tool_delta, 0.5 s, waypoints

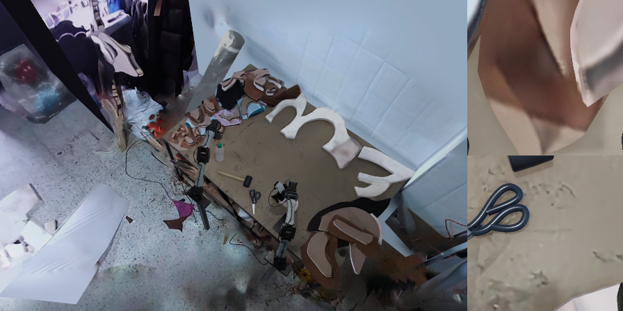R 326 2328 871, -49 76 43, 67 1 74, 98. L -164 2476 1442, 3 96 29, 99 0 -11, 97. Camera 2525, 0 89 45, 100 0 0

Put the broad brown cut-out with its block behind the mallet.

R500500500500500500501 L489502527499490500501
